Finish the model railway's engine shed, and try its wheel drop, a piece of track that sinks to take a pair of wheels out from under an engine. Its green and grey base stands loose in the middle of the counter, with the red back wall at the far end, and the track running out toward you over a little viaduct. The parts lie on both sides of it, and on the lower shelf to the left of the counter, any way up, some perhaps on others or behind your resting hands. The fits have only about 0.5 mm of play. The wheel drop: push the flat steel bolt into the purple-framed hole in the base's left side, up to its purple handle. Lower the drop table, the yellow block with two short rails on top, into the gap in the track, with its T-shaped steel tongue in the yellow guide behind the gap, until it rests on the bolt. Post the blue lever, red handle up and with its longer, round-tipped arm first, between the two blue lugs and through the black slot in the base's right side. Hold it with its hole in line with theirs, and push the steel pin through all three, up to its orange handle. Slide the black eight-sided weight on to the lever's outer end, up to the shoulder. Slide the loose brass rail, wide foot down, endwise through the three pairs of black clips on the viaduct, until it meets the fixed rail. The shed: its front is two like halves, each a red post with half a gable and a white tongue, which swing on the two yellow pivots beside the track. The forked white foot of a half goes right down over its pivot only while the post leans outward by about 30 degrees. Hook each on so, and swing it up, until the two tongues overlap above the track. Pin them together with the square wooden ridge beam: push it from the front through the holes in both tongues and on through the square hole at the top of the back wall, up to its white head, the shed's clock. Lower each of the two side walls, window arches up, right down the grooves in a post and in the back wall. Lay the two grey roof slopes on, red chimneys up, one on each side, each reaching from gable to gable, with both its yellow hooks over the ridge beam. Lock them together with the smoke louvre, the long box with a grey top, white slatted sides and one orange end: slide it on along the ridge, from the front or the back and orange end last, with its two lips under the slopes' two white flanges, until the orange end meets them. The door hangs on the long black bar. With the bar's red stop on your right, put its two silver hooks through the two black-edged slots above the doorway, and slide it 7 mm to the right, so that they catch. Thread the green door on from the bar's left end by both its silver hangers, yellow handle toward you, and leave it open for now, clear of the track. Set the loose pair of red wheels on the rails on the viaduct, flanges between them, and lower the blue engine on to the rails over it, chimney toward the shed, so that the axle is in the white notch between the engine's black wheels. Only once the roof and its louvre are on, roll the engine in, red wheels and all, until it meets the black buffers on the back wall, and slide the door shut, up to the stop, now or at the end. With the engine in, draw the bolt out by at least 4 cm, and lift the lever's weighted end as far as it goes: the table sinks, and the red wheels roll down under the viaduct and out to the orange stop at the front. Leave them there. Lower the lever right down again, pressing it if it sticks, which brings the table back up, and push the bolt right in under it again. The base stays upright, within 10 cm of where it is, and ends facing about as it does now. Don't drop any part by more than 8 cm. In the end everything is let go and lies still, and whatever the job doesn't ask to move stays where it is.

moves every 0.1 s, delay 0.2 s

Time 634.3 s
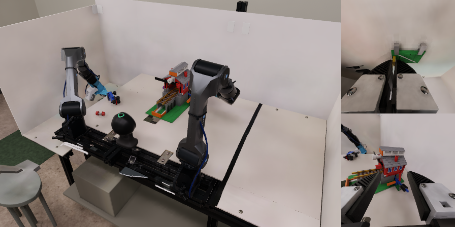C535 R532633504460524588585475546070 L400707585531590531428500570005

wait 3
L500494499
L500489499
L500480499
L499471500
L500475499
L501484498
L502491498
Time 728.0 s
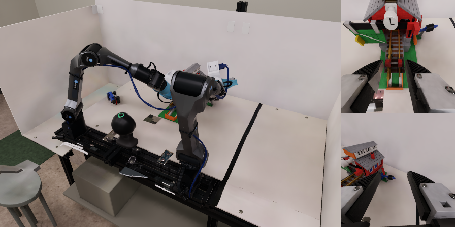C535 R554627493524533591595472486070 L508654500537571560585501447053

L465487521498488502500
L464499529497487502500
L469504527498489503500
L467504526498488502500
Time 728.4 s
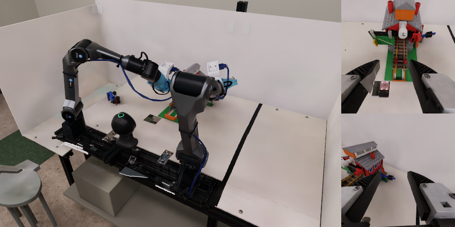C535 R554627493524533591595472486070 L500644500534572560588498453072

L465504526498488502500
L461504527497486501500
L467503523497488501500
L465503521497488501500
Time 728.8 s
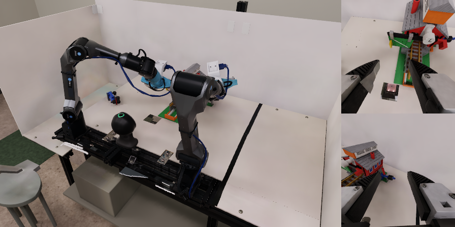C535 R554627493524533591595472486070 L491646509525575562593499464072

L462504521497487501500
L458505522497486501500
L465504518498488501500
L463504516498487500500
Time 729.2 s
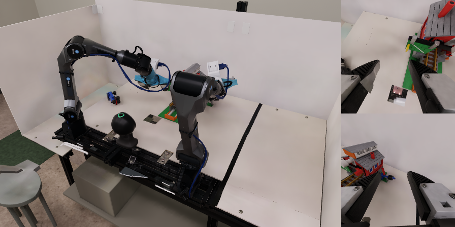C535 R554627493524533591595472486070 L482648516517577562597498475072

L460504515497486500500
L455505516496485500500
L463504513497488501500
L462505511497488501500
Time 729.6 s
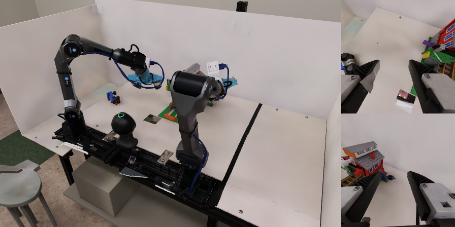C535 R554627493524533591595472486070 L470649523508579561599498490072

L459506510497486501500
L454507509497485501500
L461505507497487500500
L460505505497487500500
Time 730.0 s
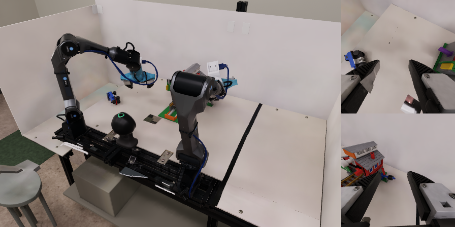C535 R554627493524533591595472486070 L459651527500581558600498504072

L457506504497486500500
L452508503496484501500
L462506501497487501500
L462506499497487500500
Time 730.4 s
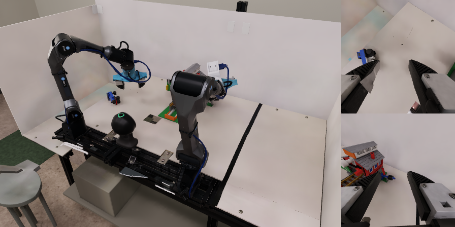C535 R554627493524533591595472486070 L448653530493583555599498516072

L460507497497486500500
L459507496497486500500
L464507496497487500500
L471508498498490500500
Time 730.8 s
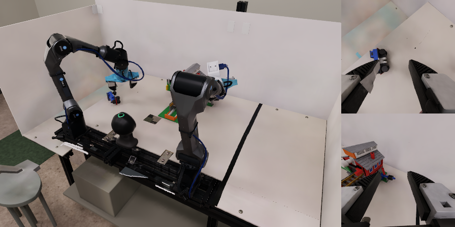C535 R554627493524533591595472486070 L435655531484585550595499532072

L478510499499493500500
L483510500499495500500
L488509501500496500500
L491507501
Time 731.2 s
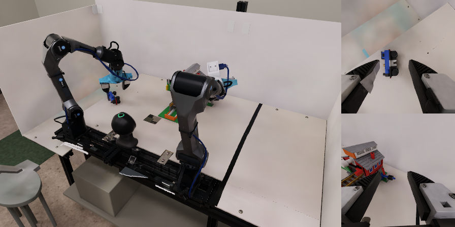C535 R554627493524533591595472486070 L426658530478586546591501542072

L491507501
L490508501500498500500
L490508502
L491507501500498501500
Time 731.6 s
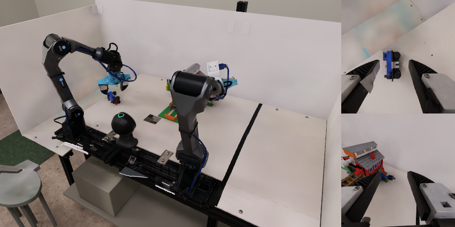C535 R554627493524533591595472486070 L423660531478587545590500544072

L494505500
L495504500
L496503499
L496503499
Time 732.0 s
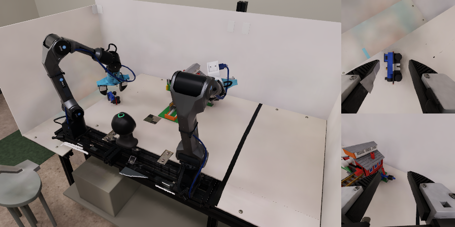C535 R554627493524533591595472486070 L422661532478587545589499546072

L496503499
L496503499
L497503499
L498502499
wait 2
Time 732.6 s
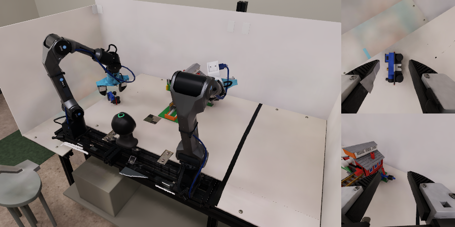C535 R554627493524533591595472486070 L421662531477586545589500546072

hold
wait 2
L498508503
L496514506
L495517507
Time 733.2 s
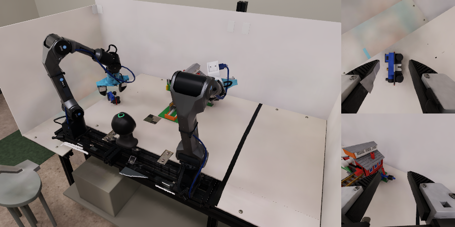C535 R554627493524533591595472486070 L421663532477586545589500546072

L497514507
L498511506
L498509505
L498508504
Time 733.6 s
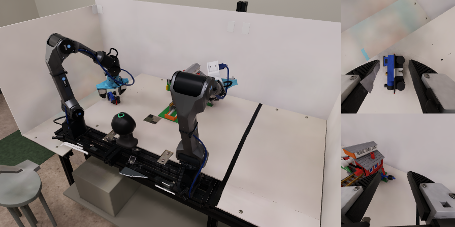C535 R554627493524533591595472486070 L420667533477587544589500546072

L498507504
L498507504
L498507504
L499505503
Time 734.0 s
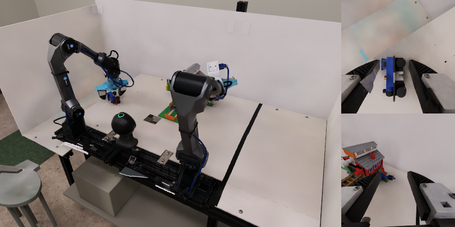C535 R554627493524533591595472486070 L419670535477587545589500546072

L500502501
hold
hold
hold
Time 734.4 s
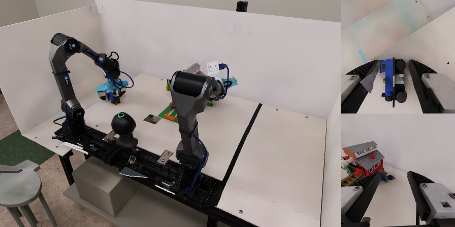C535 R554627493524533591595472486070 L419672536477586545589500546072

L500500500499499500460
L500500500499499500460
L500500500500500500460
L500499500500499500460
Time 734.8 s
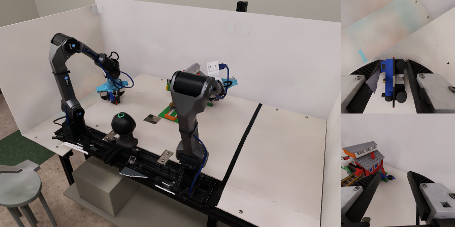C535 R554627493524533591595472486070 L419672536477587545589500546056

L500500500500499500460
L500500500500500500460
hold
hold
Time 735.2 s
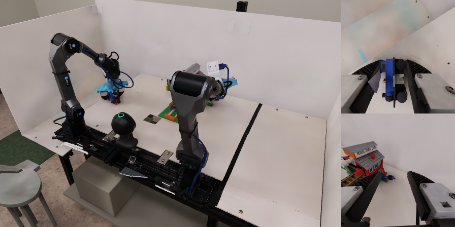C535 R554627493524533591595472486070 L419672536477587544589500546054

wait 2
R485496497498498498486 L500492500
R471492495495496496486 L500485501
R460490494494494495493 L500479501
R471493495495496497500 L500480502
R472491493497496497500 L499474507504504500490
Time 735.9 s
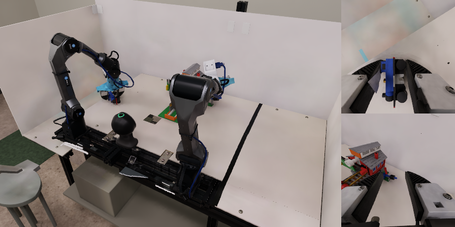C535 R551626492523535591595470488057 L419672535477587543589501546054

R470487491497496497500 L498468512507508501490
R464483489497495496500 L498462516508511502490
R463480487498495497500 L499461518510513502490
R464480485499495497500 L499461518511514503490
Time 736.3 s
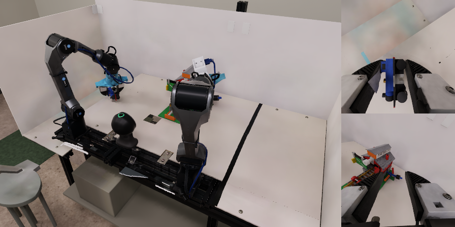C535 R540622490519538591593465495057 L419666536478586545590500544054

R465480485499495498500 L499462518511515503490
R466480484499494499500 L501462517511515504490
R466480483499493500500 L502462516512515504490
R466481482499493500500 L503461516513515503490
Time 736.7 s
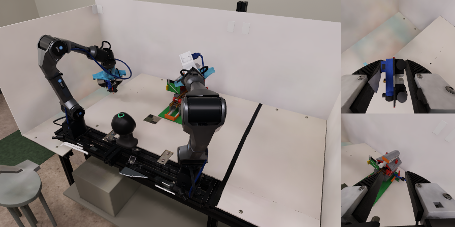C535 R526614485513538591592460504057 L417654541482581556596501530054

R465482480498492501500 L505461515513516503490
R466482479498492501500 L506461513512516504490
R467481479498491501500 L505462511512515504490
R468482478497490502500 L506461510513515504490
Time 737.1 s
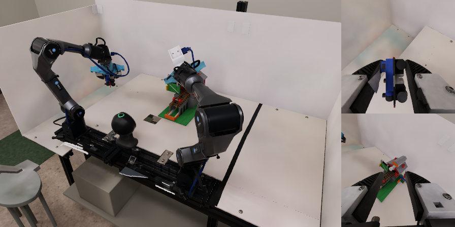C535 R513607480504539592591460513057 L417645545488574566599503515054

R468481477497490502500 L507460509513515504490
R468481476496489502500 L507460508513515504490
R465475474495487502500 L508456506514517506490
R462469471495486502500 L510452505516519507490
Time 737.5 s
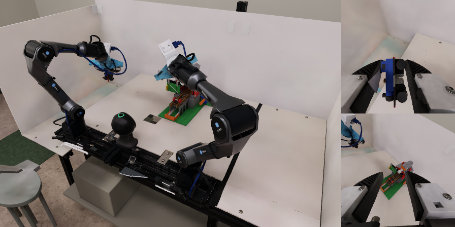C535 R502600473493540591589462524057 L418636547495567574600508501054

R463459474495487500500 L513449503518520508490
R467454480496490500500 L515448501518521508490
R481470489497494499500 L516449498518520508490
R490491496497497498500 L517450496519521509490
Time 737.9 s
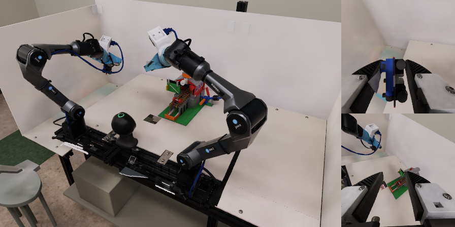C535 R490586464477542588586466539057 L420625548504557582597517483054

R496504499497499497500 L518451493519520509490
R496506500497500498500 L520452491519521509490
R497505500 L521454488519520509490
R497504500 L523455486519520509490
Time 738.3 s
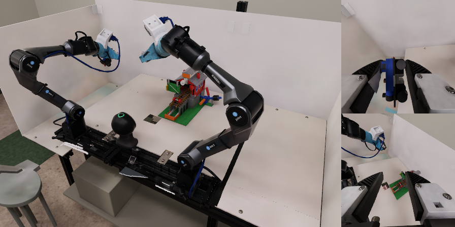C535 R487580462475543586584466542057 L424613547516544588589531468053

R498503500 L523459484518519507490
R498502500 L521463484516517506490
L518467485514514505490
L513476489510510502490
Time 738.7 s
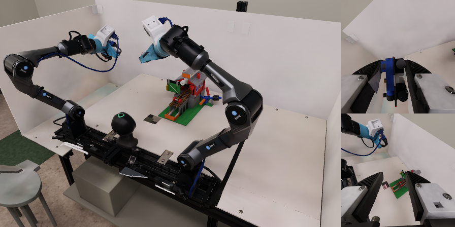C535 R487580462475545586584466542057 L430603544530532590578547458053

L512478490509508501490
L511478490509508500490
L511479490509508500490
L510479490509508501490
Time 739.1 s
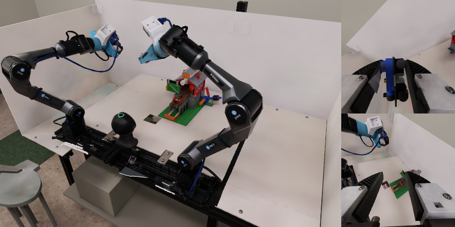C535 R486581462475545586584465543057 L433598542536527589571554455053

L510481490508507501490
L509482490508507501490
L509482490507507500490
L507483491507506500490
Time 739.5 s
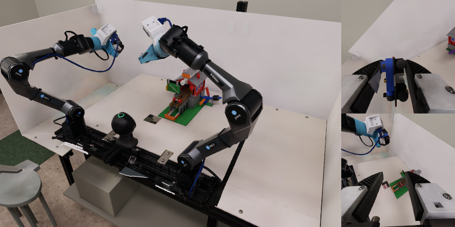C535 R486581462475545586584465543057 L435596540540523589567558454053

L506485493505505499490
L505486494504504498490
L504487494504503497490
L503486495504503497490
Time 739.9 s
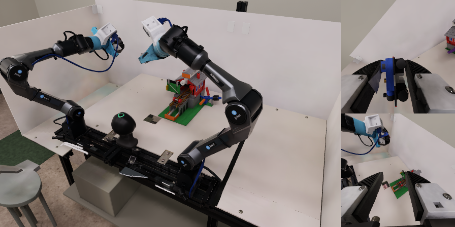C535 R486581462475545586584466543057 L437594539543522588563562454053

L503486495504503497490
L503489496503502498490
L501493498
L500496499
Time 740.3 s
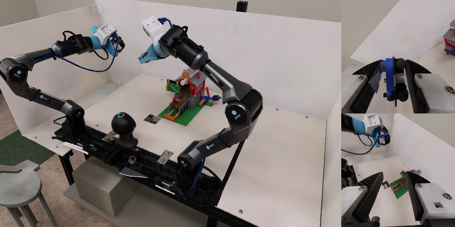C535 R486581462475545586584466543057 L438593538545519587563562453053

L500497499
hold
hold
hold
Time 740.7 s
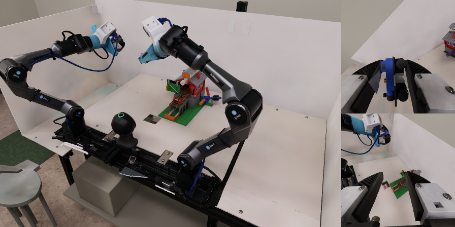C535 R486581462475545586584466543057 L438591538546518587564562454053

L499501501
L498501501
L499501501
L499501501
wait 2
L506494493505505503490
L514486486511510506490
L522480479515515508490
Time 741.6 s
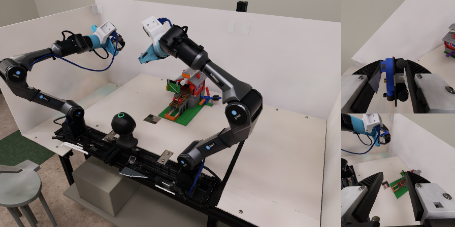C535 R486581462475545586584466543057 L438591538546517587563562454053

L527478474517518508490
L528479472518518509490
L529481471518518508490
L529484470518517507490
